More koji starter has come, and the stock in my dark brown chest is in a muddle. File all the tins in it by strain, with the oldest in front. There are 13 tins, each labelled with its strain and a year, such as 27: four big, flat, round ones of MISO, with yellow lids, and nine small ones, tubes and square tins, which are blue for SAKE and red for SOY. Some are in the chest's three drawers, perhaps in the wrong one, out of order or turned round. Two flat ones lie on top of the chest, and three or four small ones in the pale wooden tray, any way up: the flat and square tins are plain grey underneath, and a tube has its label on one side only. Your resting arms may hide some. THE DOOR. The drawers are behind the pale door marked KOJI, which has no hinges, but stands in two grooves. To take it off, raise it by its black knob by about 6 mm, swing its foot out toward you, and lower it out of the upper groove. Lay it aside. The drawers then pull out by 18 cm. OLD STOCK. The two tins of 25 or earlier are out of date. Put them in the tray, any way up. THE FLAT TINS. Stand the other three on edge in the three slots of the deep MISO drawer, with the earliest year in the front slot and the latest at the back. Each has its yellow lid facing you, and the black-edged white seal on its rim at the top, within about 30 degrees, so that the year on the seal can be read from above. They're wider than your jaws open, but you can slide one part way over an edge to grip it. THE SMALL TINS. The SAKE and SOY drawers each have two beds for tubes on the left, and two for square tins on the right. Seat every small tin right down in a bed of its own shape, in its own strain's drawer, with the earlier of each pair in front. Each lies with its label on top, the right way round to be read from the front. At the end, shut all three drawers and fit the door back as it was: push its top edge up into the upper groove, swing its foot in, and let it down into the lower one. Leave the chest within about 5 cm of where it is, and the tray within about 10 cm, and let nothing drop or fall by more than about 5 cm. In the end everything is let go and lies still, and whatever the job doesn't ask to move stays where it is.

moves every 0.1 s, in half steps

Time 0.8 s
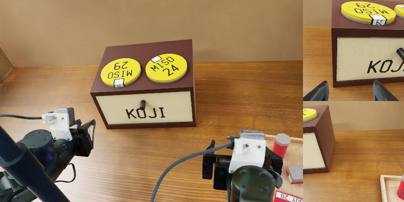C544 R526622333517522596598504482095 L433630369526523594596489476042

R523466475495516503500 L532466526511474502500
R524476470489518504500 L548472523512478499500
R529476465485520505500 L569480524509480504500
R521470475493514504500 L543486519507482503500
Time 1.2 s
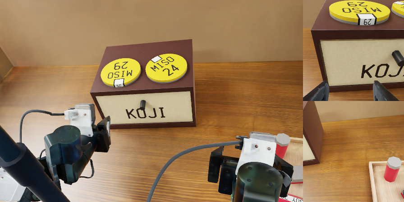C544 R530623329526533591596505471095 L443632372519523596598495482042

R519472475492512502500 L544484515510484498500
R514478470487510505500 L556492513511486496500
R516478468482512504500 L574506511508488500500
R506474480492504500500 L551500510506488499500
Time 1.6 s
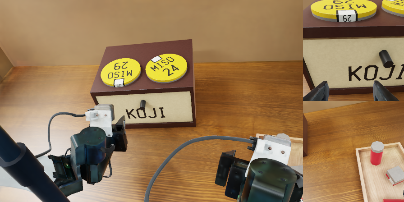C544 R534624323533545583592507461095 L453635373515521597599498485042

R508476480491502498500 L551500510507490496500
R513482473485506499500 L559502510509490492500
R513482473482506500500 L573516507507492496500
R503476487491498496500 L552508505505492497500
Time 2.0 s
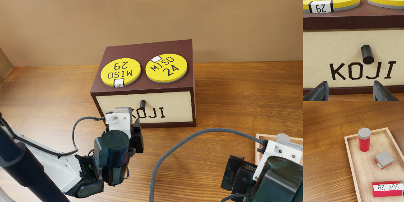C544 R538625318537555575588506452095 L462640374513519597599500487042

R508478482489500496500 L538498523505492495500
R511482477485502499500 L528492537507494492500
R512482479485502497500 L528494543505496493500
R508480488489496494500 L521498541
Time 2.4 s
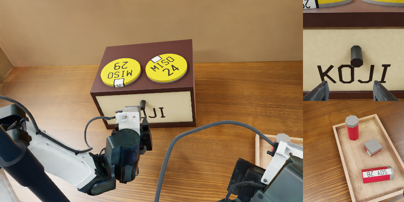C544 R540626313539564566584504446095 L466642378511517598599499489042

R507480486491498494500 L518492529
R509482486491500494500 L516488517
R510482490491498496500 L513486512
R508482490493498495500 L513486512
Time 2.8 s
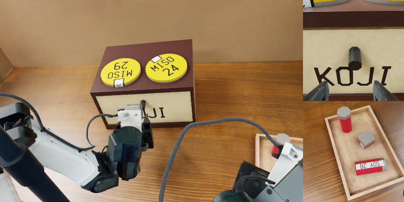C544 R542627310540569560582502443095 L467642379511517598599499489042

R508482490493500495500 L513486512
R509482492492500493500 L513486512
R510482490493500495500 L508490509
R510484490493502495500 L503496505
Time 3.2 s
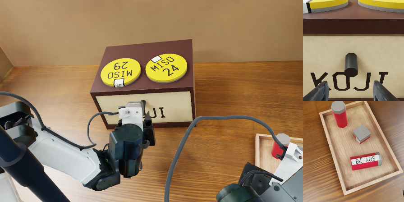C544 R543628308540573556581501441095 L468641380511516598599498489042

R507482496496498493500
R502478502500496492500
R504478501500496492500
R504478501500498492500
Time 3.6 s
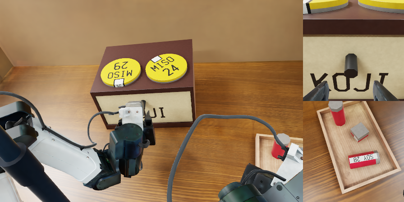C544 R543628308540573555581500441095 L468641380511516598599498489042

R502478502500496492500
R502484502
R502492500
hold
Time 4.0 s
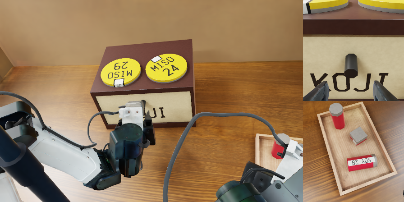C544 R543626308542572556581498442095 L468641381511516598599498490042

hold
hold
hold
hold
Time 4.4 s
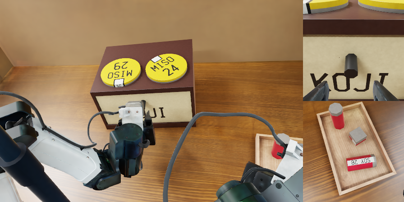C544 R543626308542572556582497442095 L468641381511516598599498490042

L502502518
L503502532500498502500
L503504532
L504504528
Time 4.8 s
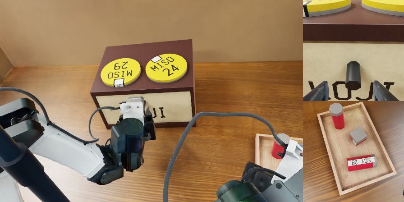C544 R543625308542572556582497442095 L468641385509516598600498491042

L505504522
L505504522
L506504511
L506502511
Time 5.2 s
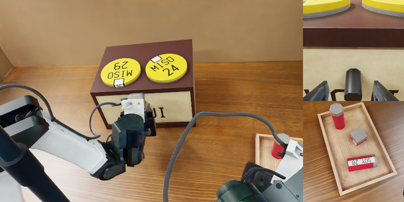C544 R543625308542572556582497442095 L468642389509516598600498491042

L504502511
L503502516
L503504516
L504504511
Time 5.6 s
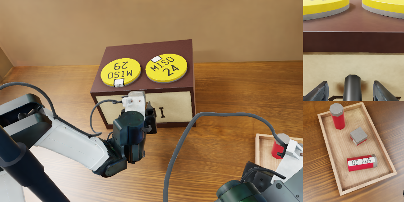C544 R543625308542572556582497442095 L469642391509516598600498491042

L503502505
hold
hold
hold
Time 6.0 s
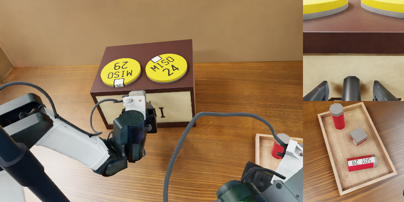C544 R543625308542572556582497442095 L469642392509516598600498491042

L500500500500502500460
L500500500500500500460
L500500498500500500482
L500500498500500500485
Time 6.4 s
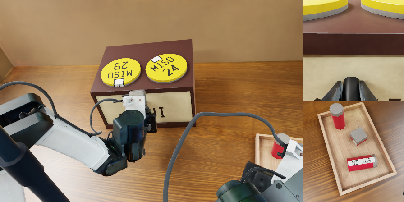C544 R543625308542572556582497442095 L469642392510516598600498491015

L502500498500500500485
L502500498500500500485
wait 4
L500494498
L500486498
L500486500
L498486500
L498486500
L498486498
L500486498
